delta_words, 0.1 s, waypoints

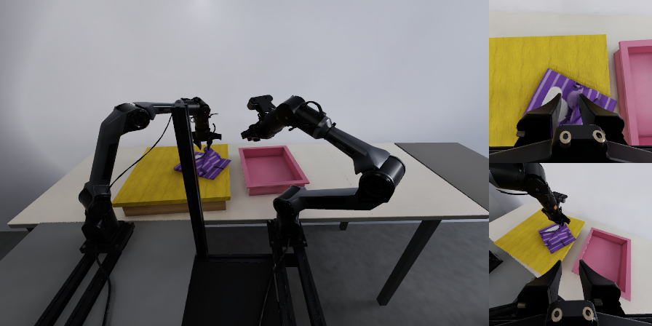R 32 305 686, -44 61 66, 83 1 55, 31. L -189 458 908, -6 92 39, 100 6 3, 31. Camera 622, 0 52 86, 100 0 0

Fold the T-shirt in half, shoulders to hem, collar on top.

R down 1 ccw 1 open 1 L right 1 tipaway 0 open 2
